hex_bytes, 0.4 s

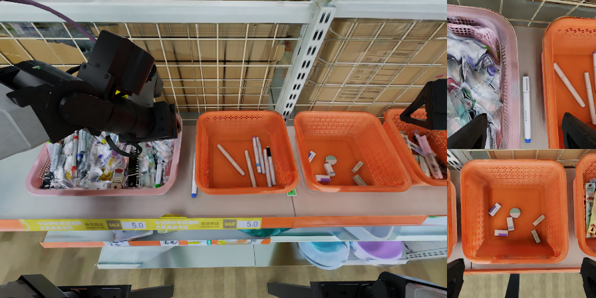R 357 252 226, 1 89 46, 100 -1 1, 90. L -127 368 282, 22 85 48, 97 -24 -1, 57. Camera 553, 1 85 53, 100 -1 0

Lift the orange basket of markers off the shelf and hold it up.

8008008008008008000007A59699977A77EF7C8682
